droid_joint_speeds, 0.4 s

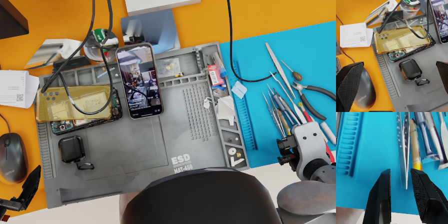R joints -35 -97 129 -31 61 -47 -35, 107 -243 23, 60 6 -80, 12 -99 1, 22. L joints 22 39 72 -48 -19 71 -81, 162 273 173, 74 -33 -59, -38 -92 4, 82. Camera 104 18 698, 17 -4 -98, -21 -98 0

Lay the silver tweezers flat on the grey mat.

[0.00, -0.02, 0.00, 0.08, 0.08, -0.04, 0.13, 0.74, 0.00, 0.00, 0.00, 0.00, 0.00, 0.00, 0.00, 0.00]
